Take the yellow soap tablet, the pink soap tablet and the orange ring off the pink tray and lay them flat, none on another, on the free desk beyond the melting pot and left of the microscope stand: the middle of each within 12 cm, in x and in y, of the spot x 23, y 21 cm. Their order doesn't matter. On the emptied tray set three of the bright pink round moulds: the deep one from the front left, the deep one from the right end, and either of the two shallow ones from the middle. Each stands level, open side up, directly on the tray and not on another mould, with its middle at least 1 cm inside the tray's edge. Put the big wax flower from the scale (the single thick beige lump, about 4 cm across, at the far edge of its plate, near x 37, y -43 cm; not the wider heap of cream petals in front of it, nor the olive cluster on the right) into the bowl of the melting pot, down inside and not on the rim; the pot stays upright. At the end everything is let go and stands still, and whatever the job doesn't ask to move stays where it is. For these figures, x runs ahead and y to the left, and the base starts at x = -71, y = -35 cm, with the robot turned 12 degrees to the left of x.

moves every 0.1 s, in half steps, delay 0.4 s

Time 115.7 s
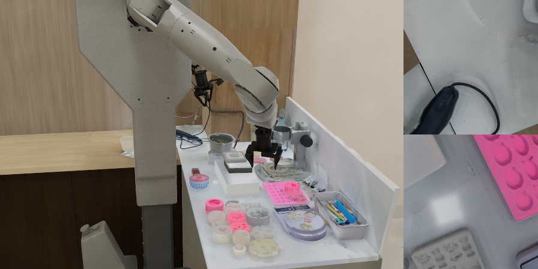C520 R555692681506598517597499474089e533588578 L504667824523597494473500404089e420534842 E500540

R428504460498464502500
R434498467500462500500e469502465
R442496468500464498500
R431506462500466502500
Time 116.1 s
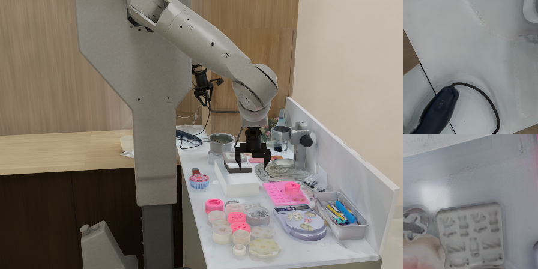C520 R543691675501598518600499501089e530584571 L504667824523597494473500404089e420534842 E500540

R419512460497464504500
R448510473500478502500e460518473
R447516475500482502500e461518475
R440522472500476500500
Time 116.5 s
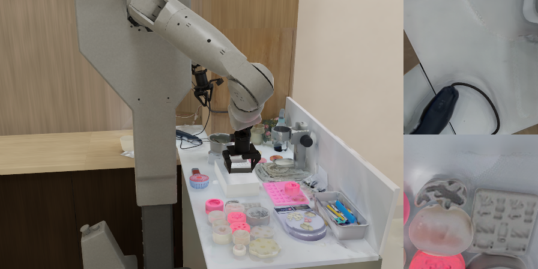C520 R531690669497598517596499527089e526583565 L504667824523597494473500404089e420534842 E500540

R440522472500476502500
R454528482500482502500e469522489
R471534489500486500500e467530493
R469532493500490500500
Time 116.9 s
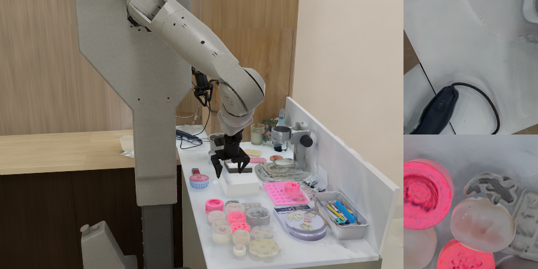C520 R518693662493599515589499546089e519585561 L504667824523597494473500404089e420534842 E500540

R471536489497494504500
R488532500e469532501
R497530506e463538502
R497526506e462536500
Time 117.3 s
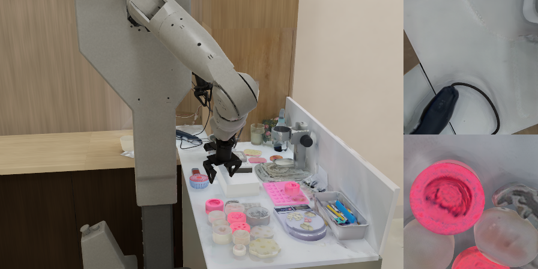C520 R513697661492598515584499554089e515588560 L504667824523597494473500404089e420534842 E500540

R477530494
R474528496
R492522501
R499520504e464532500
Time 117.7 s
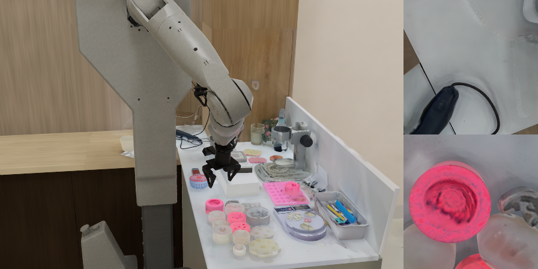C520 R513701662492599515584498554089e511592560 L504667824523597494473500404089e420534842 E500540

R501514504e456532497
R490514500e462526496
R471518491
R479512492
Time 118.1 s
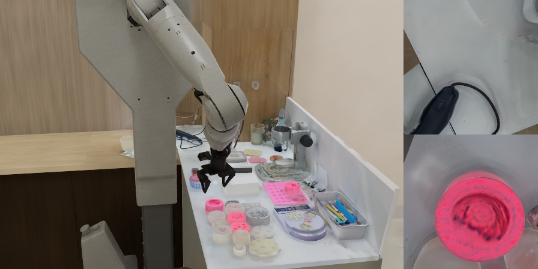C520 R514703662492599515584498555089e507596560 L504667824523597494473500404089e420534842 E500540

R496506497
R506502499
R504504499
R500504500
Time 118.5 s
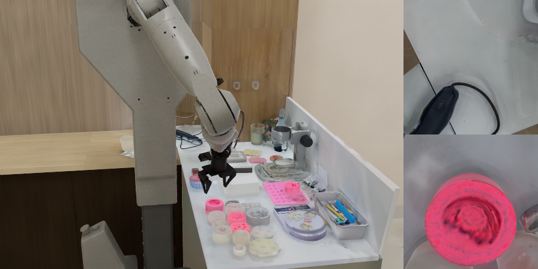C520 R509706661490598514583501555089e503598560 L504667824523597494473500404089e420534842 E500540

hold
hold
R500504498
hold
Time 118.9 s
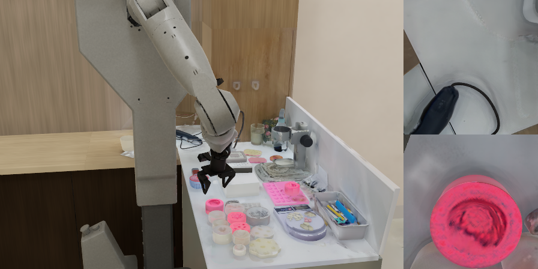C520 R510706661490598514583501555089e503599561 L504667824523597494473500404089e420534842 E500540

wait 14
R499528504500496500500
R497550508500494500500
R496556510500494498500e480540523
R490532513e473532514
R479530507
R477532502
R493530505
R495524507
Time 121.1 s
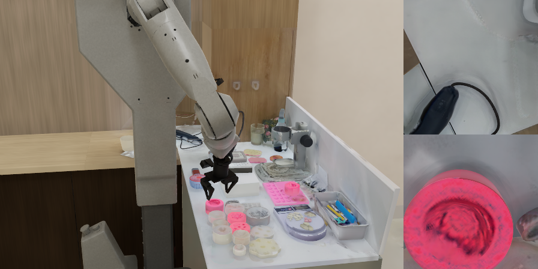C520 R513713662492599514582498557089e502602563 L504667824523597494473500404089e420534842 E500540

R495520507e482520509
R495520505e481520507
R487522504
R483522503
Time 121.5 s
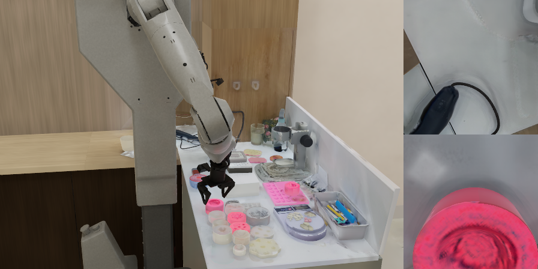C520 R510718663491599514582499558089e499605565 L504667824523597494473500404089e420534842 E500540

R491516505
R495510505500498500495
R495506503500500500495
R495504503500500500490
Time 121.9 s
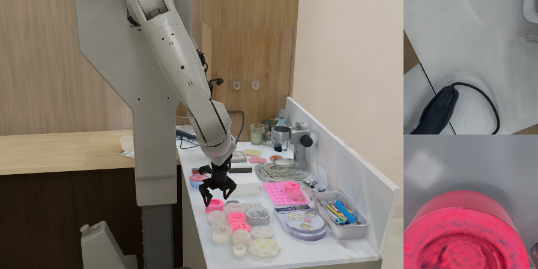C520 R510720663491599514582500557089e497607566 L504667824523597494473500404089e420534842 E500540

R495504503502500500490
R497504504502500500490
R496504501500500502490
R496502499500500502490
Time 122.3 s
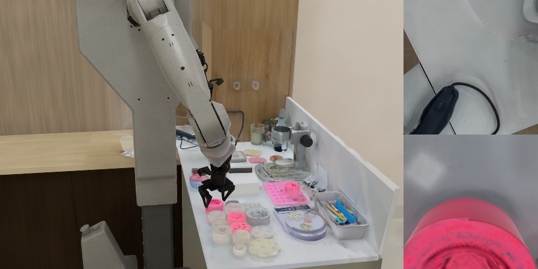C520 R510721663491599514582500558081e497608567 L504667824523597494473500404089e420534842 E500540

R500502502500500500490
R500502502500500500490
R500502502500500500490
R502504502502500500490
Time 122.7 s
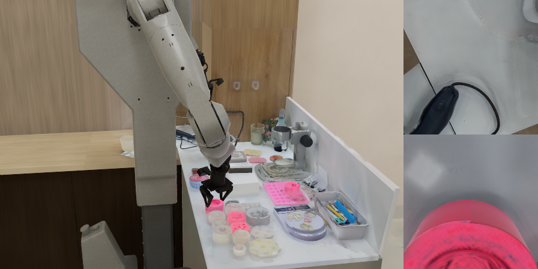C520 R510721663491599514582500557064e497608567 L504667824523597494473500404089e420534842 E500540

R502504502500500500495
R500502502500500500495
R500502502500500500495
R500504500500500500505
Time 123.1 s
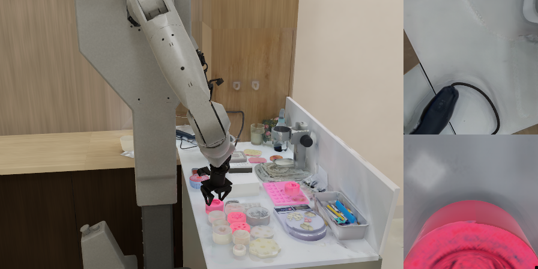C520 R509721663490599514582500557058e497608567 L504667824523597494473500404089e420534842 E500540

R500504500
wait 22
R502472500500504500500
R502442502500508500500
R509432510502516502500
R525442510502524500500
R541456521504532501500
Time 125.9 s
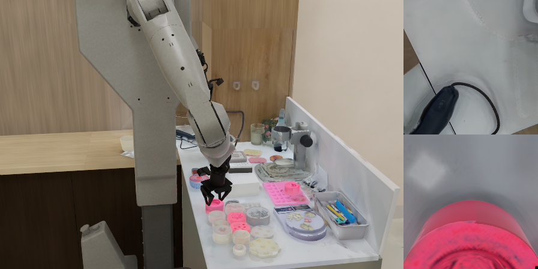C520 R509720664490599514582500557058e497607566 L504667824523597494473500404089e420534842 E500540

R544464528506536503500
R519484517503522505500
R517490519503524505500e476524510
R530488527505532505500e469530515
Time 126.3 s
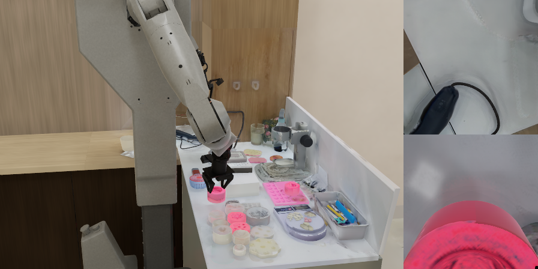C520 R515707668493598518590498543058e497606564 L504667824523597494473500404089e420534842 E500540

R537490532507540505500
R535494534507538505500
R538498530506538503500
R534500528506538503500
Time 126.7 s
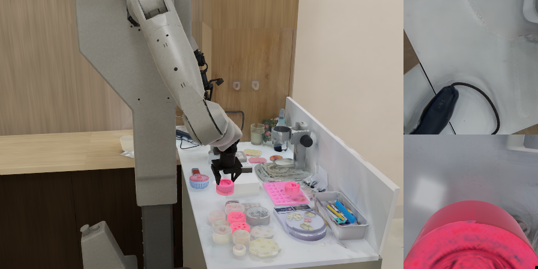C520 R523702674496597523597498523058e494609566 L504667824523597494473500404089e420534842 E500540

R530502529505540505500
R530502529505540505500
R531502531503538505500
R531504533501538504500
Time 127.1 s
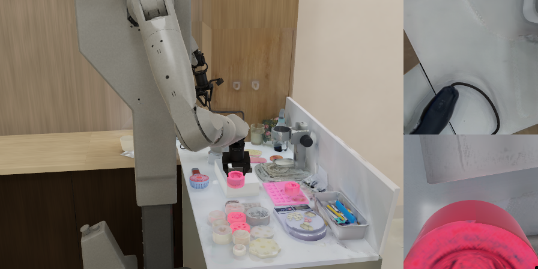C520 R534699681505595529600498492058e487616572 L504667824523597494473500404089e420534842 E500540

R536496528497538504500e630458499 Le496500499
R569480523496546499500e625470504 L500494502e492500499
R601480516492558497500e606486523 L501500508
R598484520490562500500e576502543 L499508506
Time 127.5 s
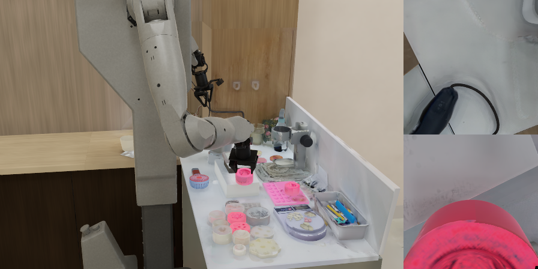C520 R538702687509595531595501470058e485620578 L504669824523597493473500404089e420534842 E500540

R585492528489562504500e551520563 L500506498
R574498541491560507500e527536581 L501504496
R563502551494554509500e511546591
R558506552496548510500e505544594
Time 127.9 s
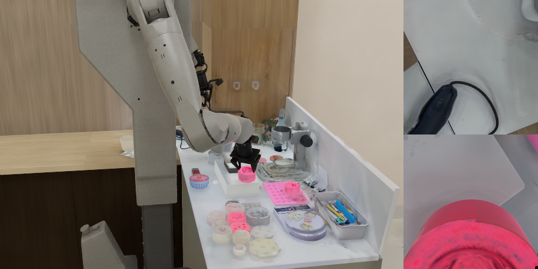C520 R548698691517595527586499449058e495619582 L503668824523597494473500404089e420534842 E500540

R553512549499542508500
R546518544498538510500
R544532542496538510500e523518581
R539542547498538510500e538508579
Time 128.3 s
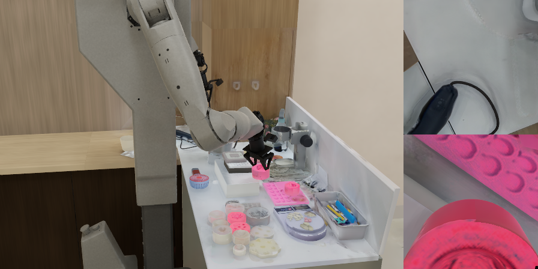C520 R563698698521597514559499419058e500624597 L504668824523597494473500404089e420534842 E500540

R537548536499532506500
R541540523500526500500
R522536514500516502500
R508538503500510502500e522496512
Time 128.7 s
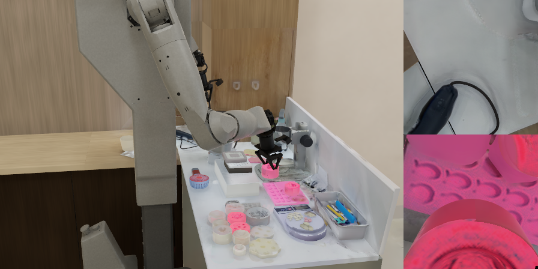C520 R568704705516598507539500408058e501628611 L504668824523597494473500404089e420534842 E500540

R502536500e524494500
R507530493
R518520487498506498500
R513518492
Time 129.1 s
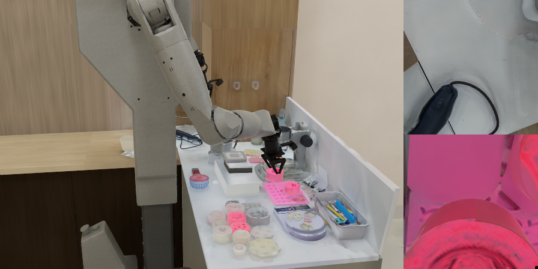C520 R572712710517599505525501403058e505628621 L504668824523597494473500404089e420534842 E500540

R504520499e514498500
R502520502e516498499
R507518497502502500500
R511514492
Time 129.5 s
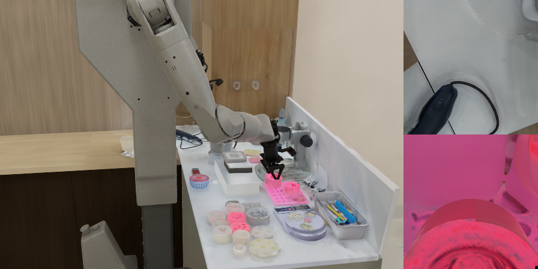C520 R574716708517598503523499403058e507627621 L504668824523597494473500404089e420534842 E500540

R507510493500502500528
R504506499500500500528
R502504500500500500519
R504504499e511498494
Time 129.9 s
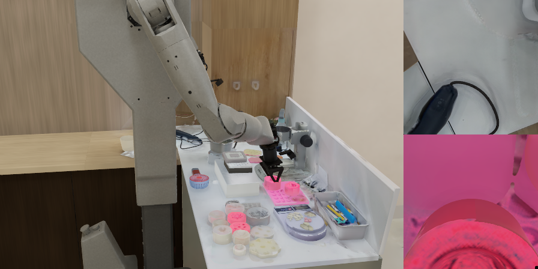C520 R574718708517599503523500403062e508627622 L504668824523597494473500404089e420534842 E500540

R505504495e511498492
R507504493
R505504493
R499508494
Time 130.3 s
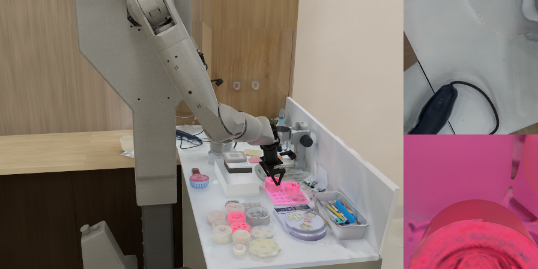C520 R574718709517598504522500402084e508626622 L504668824523597494473500404089e420534842 E500540

R498506498
R498506498
R500504500
hold
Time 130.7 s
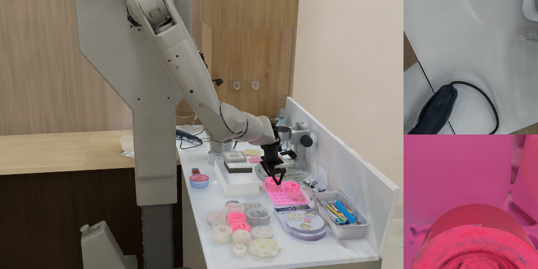C520 R574718709517598504522500403084e509626622 L504668824523597494473500404089e420534842 E500540

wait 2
R498504500
R500504500
R500504500
R500504500
R498504500
R500504500
R500504500
R500504500
hold
R500504500
R500504500
R500504500
R500504500
R494472499
R488442496
R484434489502496500500
R498440475501494496500
R506440448499492496500e597414415
R497440429499490496500e569424402
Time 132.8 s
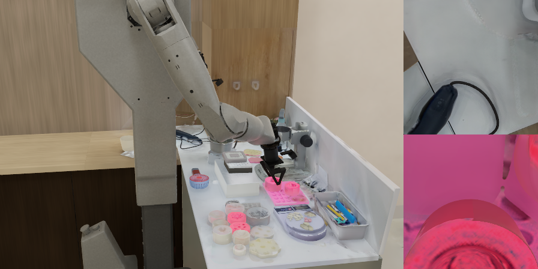C520 R572714708516599503522500402084e512624619 L504668824523597494473500404089e420534842 E500540

R491444421500490498500e542438404
R485462419498490498500e519452410
R474480425498488500500
R465486429500486502500
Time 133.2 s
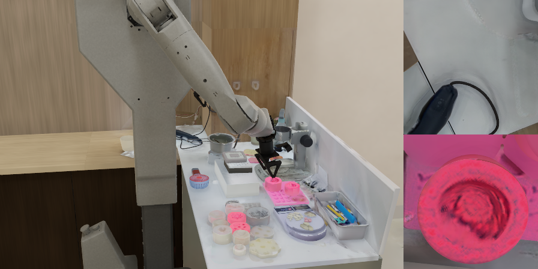C520 R568703702516599505528500404084e523613604 L504668824523597494473500404089e420534842 E500540

R466486434500486502500
R469488430500486500500
R470492424498484500500
R468494426498484502500
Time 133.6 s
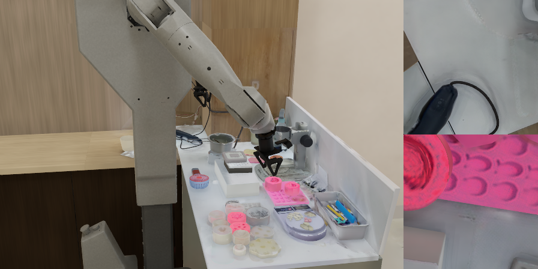C520 R563698688515599506536500407084e525604589 L504668824523597494473500404089e420534842 E500540

R470494426498484502500
R471494428500484500500
R469496428498484500500
R468498426498486502500
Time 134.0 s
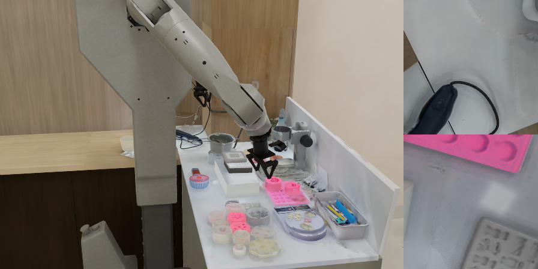C520 R556697675513599507546500411084e522598576 L504668824523597494473500404089e420534842 E500540

R467498428498486502500e457482442
R469500428498484500500e451484443
R463506427498486502500
R449514425497486506500
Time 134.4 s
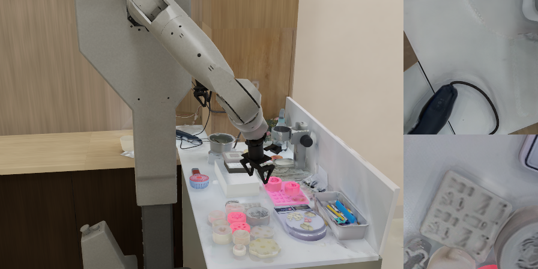C520 R549696661511599508556500417084e517592565 L504668824523597494473500404089e420534842 E500540

R455512426498486502500
R467510428498486500500
R467510428498486502500e452478458
R471516430498488500500e452486462
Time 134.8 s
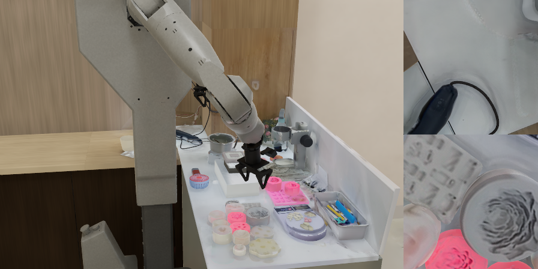C520 R543697648510599508564500423084e510587555 L504668824523597494473500404089e420534842 E500540

R457530430498490502500
R452534433497490504500
R469538452498492502500
R491538468
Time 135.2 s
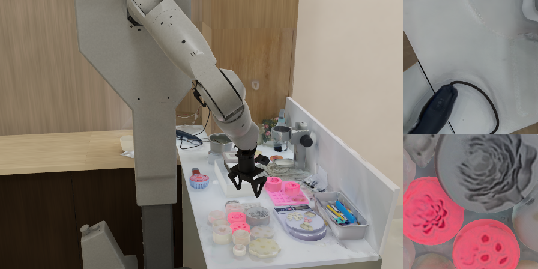C520 R538698635510599509571499430084e503582548 L504668824523597494473500404089e420534842 E500540

R499530482498496500500e480518499
R498528498e483526505
R491532503
R481536503
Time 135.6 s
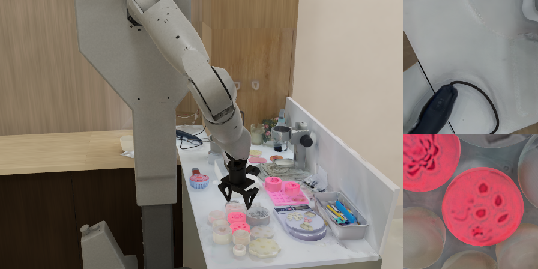C520 R531705626507599507574500433084e499580545 L504668824523597494473500404089e420534842 E500540

R489528506
R501520506
R503518507
R503518507
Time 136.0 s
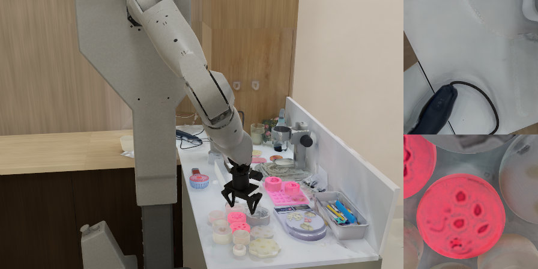C520 R531710625506600507575500434085e497583546 L504668824523597494473500404089e420534842 E500540

R503520507
R503514509
R501508508e491512503
R501504506e490510500
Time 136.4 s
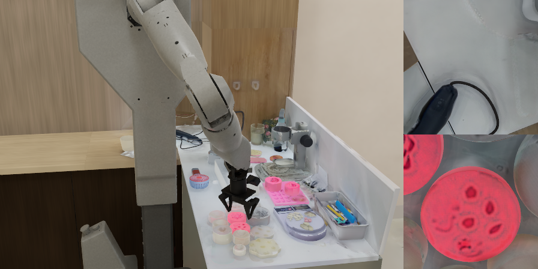C520 R532712625507600507575500434085e497585547 L504668824523597494473500404089e420534842 E500540

R495506503
R494506501
R498504502
hold
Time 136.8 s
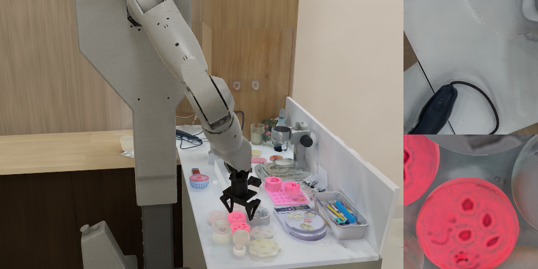C520 R533713626508599508575499434085e497586548 L504668824523597494473500404089e420534842 E500540

R502502502
hold
R498504502
R498504502
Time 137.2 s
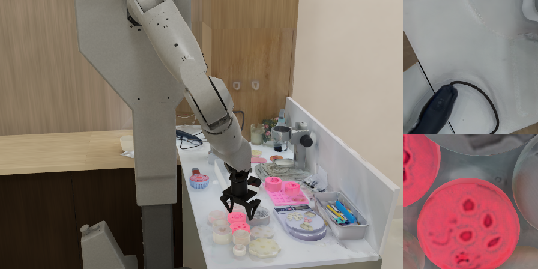C520 R532713626507599508575500434085e497587548 L504668824523597494473500404089e420534842 E500540

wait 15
R502524500500506500500
R504540501500512500500
R502546502500514500500
R497530506502508500500
R499522504
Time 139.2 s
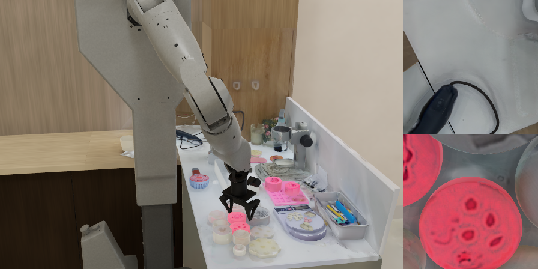C520 R532715626507599507574500432085e496588549 L504668824523597494473500404089e420534842 E500540

R504522501
R504524499
R504522503
R501520506
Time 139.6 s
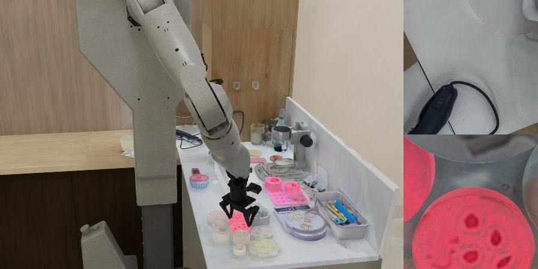C520 R532720627507599508571500429085e496591551 L504668824523597494473500404089e420534842 E500540

R502520502
R502520502
R500516500
R500510502
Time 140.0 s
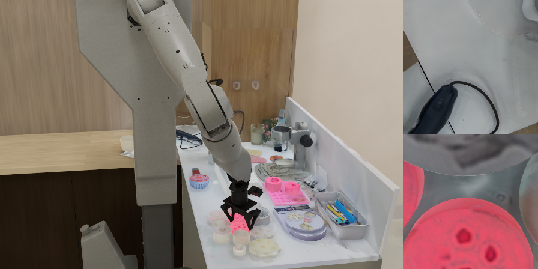C520 R533723627508599507570500429085e497593552 L504668824523597494473500404089e420534842 E500540

R500506500
R500506500
R500506500
R500506500
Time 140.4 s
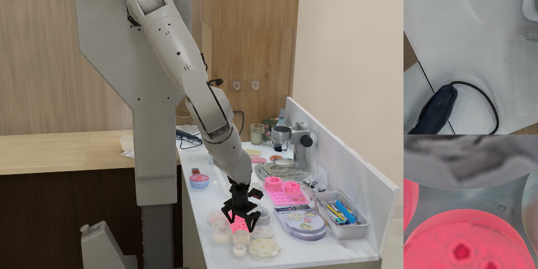C520 R534725627508599507570500429085e497594554 L504668824523597494473500404089e420534842 E500540

R500504500
R500504500
R500504500
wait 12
R500504500
hold
R500504500
hold
R498504500
R500504500500500500495
R500504500500500500495
R498504500500500500490
R500504500500500500490
R500504500500500500490
R500502500500500500490
R500502500500500500490
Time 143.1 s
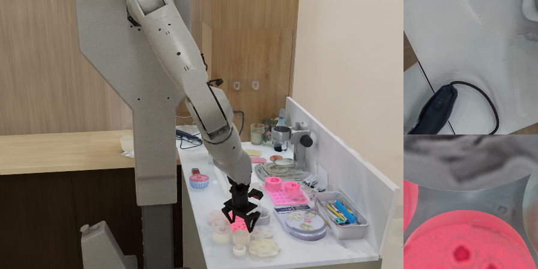C520 R534726627508599507570500429074e497594554 L504668824523597494473500404089e420534842 E500540

R500504500500500500490
R500504500500500500490
R500504500500500500495
R500504500500500500495
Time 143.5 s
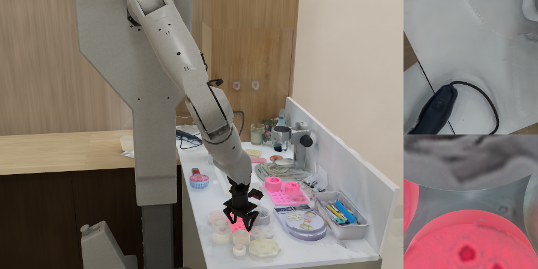C520 R534726627508599508570500429061e497594554 L504668824523597494473500404089e420534842 E500540

R500504500500500500495
R500504500500500500505
hold
hold
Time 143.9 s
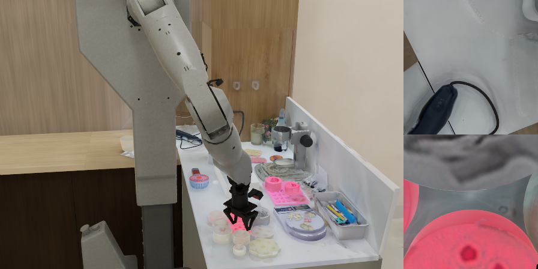C520 R534726627508599508570500429061e497594553 L504668824523597494473500404089e420534842 E500540

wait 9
R502472502500498500500
R502440502500496500500
R507430507500492500500
R523440510498492498500
R540452531500488498500
R547458548500484498500
R542466551502486498500
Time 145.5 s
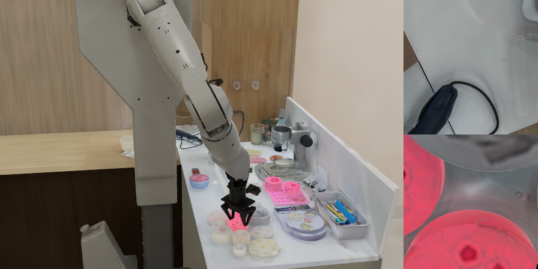C520 R531718628506599508573501431061e497591552 L504668824523597494473500404089e420534842 E500540

R543476560502486498500
R545482560502482500500
R550484565502480500500
R541488545500488498500
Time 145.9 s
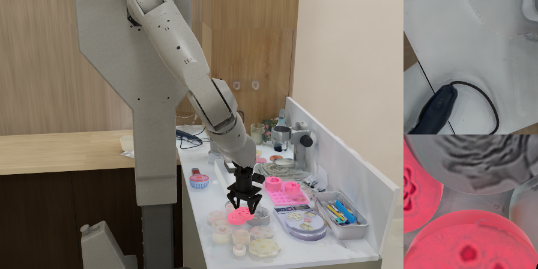C520 R539710634507599507578499437061e501589552 L504668824523597494473500404089e420534842 E500540

R542492541500488498500
R543496548500482498500
R548500554498478500500
R541494549500486498500
